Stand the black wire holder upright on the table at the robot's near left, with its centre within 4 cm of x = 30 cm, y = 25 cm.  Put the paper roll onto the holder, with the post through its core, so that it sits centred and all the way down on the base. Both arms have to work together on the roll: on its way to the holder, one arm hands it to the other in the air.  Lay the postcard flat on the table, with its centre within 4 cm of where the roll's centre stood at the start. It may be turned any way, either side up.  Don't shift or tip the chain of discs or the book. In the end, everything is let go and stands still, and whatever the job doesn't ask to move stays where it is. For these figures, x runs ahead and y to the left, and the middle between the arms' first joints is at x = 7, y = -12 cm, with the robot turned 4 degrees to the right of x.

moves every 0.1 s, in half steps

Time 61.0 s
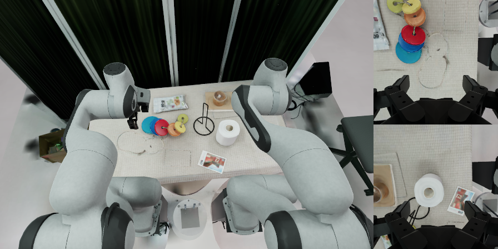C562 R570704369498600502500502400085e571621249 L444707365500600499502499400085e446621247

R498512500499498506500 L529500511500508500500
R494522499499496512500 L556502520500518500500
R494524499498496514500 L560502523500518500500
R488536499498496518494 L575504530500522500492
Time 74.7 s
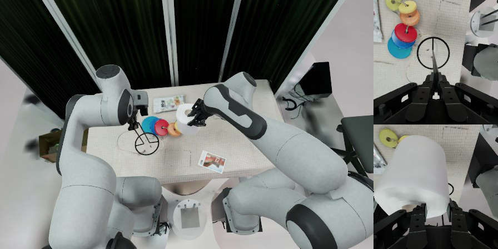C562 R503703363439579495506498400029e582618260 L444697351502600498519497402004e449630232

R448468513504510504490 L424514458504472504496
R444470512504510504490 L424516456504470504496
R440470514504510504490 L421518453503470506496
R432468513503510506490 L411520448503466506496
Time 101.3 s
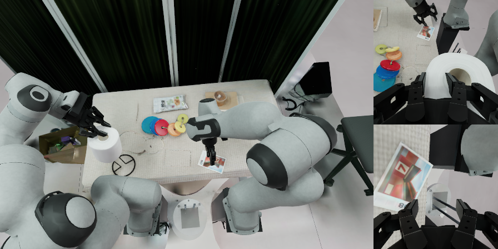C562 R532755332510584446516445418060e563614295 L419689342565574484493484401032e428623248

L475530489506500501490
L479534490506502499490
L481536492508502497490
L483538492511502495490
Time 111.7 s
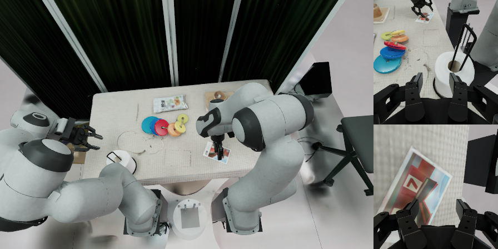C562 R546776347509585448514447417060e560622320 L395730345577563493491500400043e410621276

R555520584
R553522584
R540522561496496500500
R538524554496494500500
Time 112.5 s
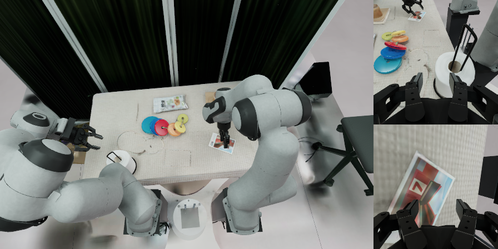C562 R555776364509585447514447417060e562626328 L395730345577563493491500400043e410621276

R527522531496494500500
R525522529496494500500
R523522527496494500500
R523522525498494502500
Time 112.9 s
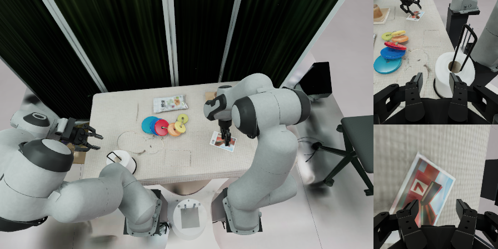C562 R557776367509584447514446417060e562627330 L396730345578563493491500400043e410621276

R523522525
R523520525
R522520518
R519520514
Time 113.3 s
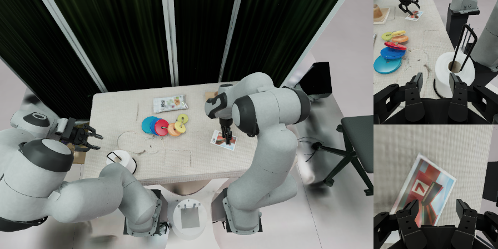C562 R558776369509584447514447417060e562627331 L396730345578563493491500400043e410621276

R515520510498494500500
R513520505498494500500
R513520505498494500500
R513520505
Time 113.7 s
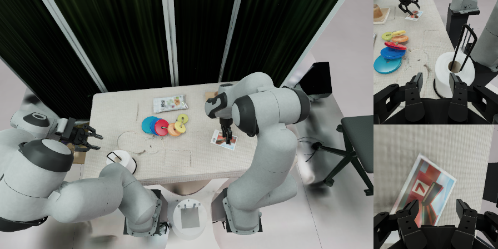C562 R559776369509584447515446417060e562627331 L395730345578563493492500400043e410621275

R511520505
R510518503
R504512502
R498506502
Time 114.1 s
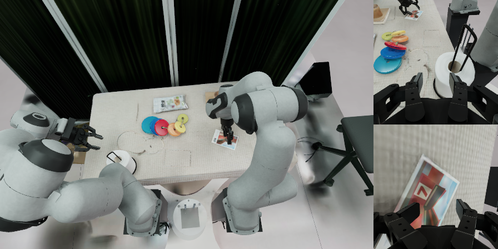C562 R561779370511583446516445418060e562629334 L395730345578563493492500400043e410621275

R494500503
R494496503
R494494503
R494494501
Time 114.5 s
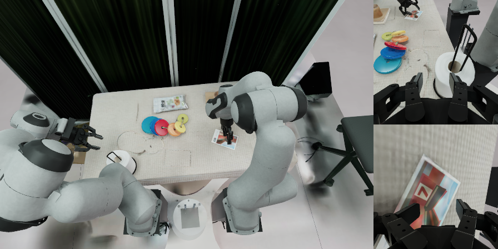C562 R561779370511583446516445418060e562630334 L395730345578563493492500400043e410621275

R496494500
R498494498
R498494498
R498494498
R498494496
R498496496
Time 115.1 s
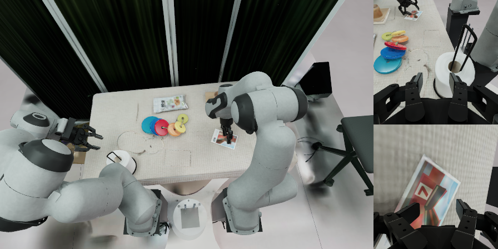C562 R560779371511584447517446418060e562630334 L395730345578563493491500400043e410621275

R501498494
R501500494
R501500492
R501502492
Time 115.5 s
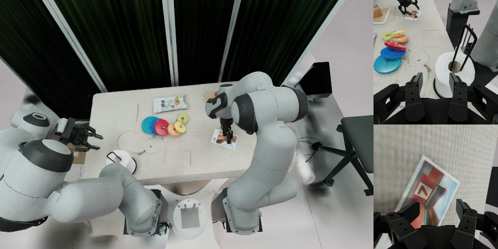C562 R560778371511584447517446417060e562629333 L395730345578563493491500400043e410621275

R501502494
R500502496
hold
hold
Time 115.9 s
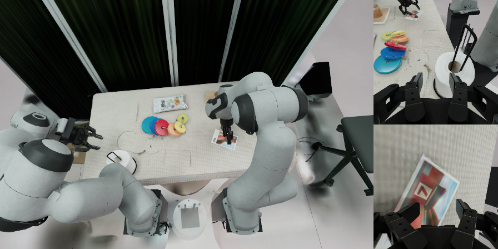C562 R560778370511584447517446418060e563629333 L395730345578563493491500400043e410621275

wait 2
R500476502
R498452502
R500426502
R500404500
R500382498498500500511
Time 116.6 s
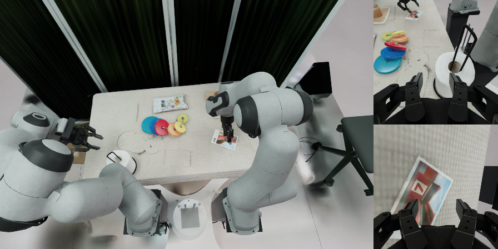C562 R560771371510584447516446417062e564625328 L395730345578563493491500400043e410621275

R501366494498500500511
R503358494498500500521
R503354492498500500514
R503370494498500500512
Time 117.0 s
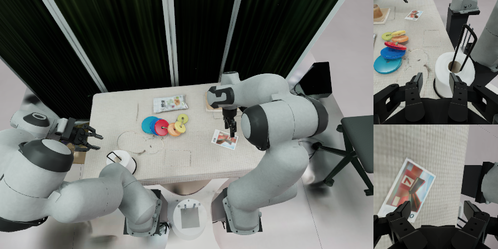C562 R560755371510584447516446417083e566620317 L395730345578563493491500400043e410621275

R503388494
R502424498
R502456498
R502476500
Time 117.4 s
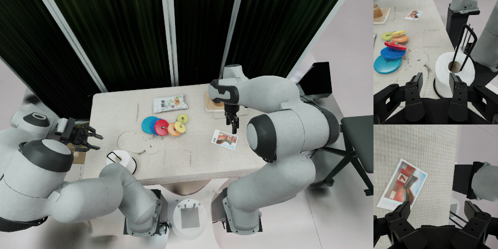C562 R560742370509585448516447417085e567616308 L395730345578563493491500400043e410621275

R502488500
R502490500
R504490500
R502490502
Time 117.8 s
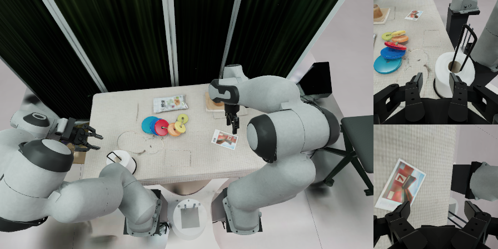C562 R560742369509584447516446417085e567616308 L395730345578563493491500400043e410621275

R501492506
R499496506
R502500504
R502502502
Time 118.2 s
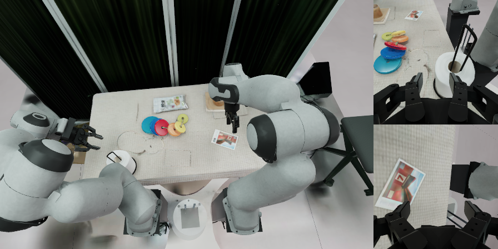C562 R560740370509584446516446418085e567616308 L395730345578563493491500400043e410621275

R504504502
R504504502
R502502502
R502502500
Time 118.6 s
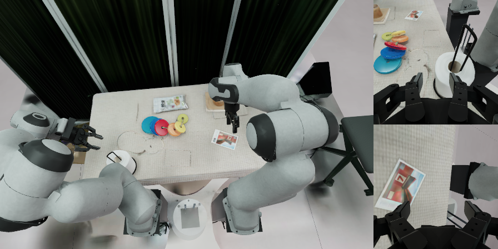C562 R560741370510584446516445418085e567616309 L395730345578563493491500400043e410621275

hold
hold
hold
hold
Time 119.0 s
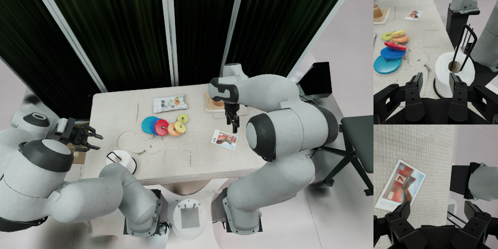C562 R560741370510584446516445418085e567616309 L395730345578563493491500400043e410621275

hold
hold
hold
hold
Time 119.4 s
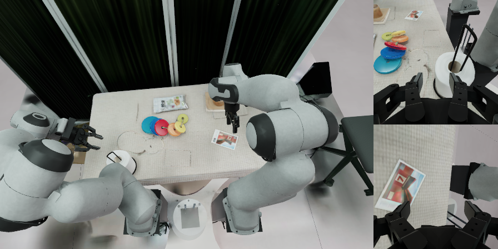C562 R560741370510584446516445418085e567616309 L395730345578563493491500400043e410621275

hold
hold
hold
hold
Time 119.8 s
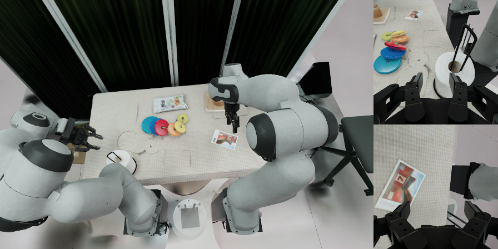C562 R560741370510584446516445418085e567616309 L395730345578563493491500400043e410621275

done
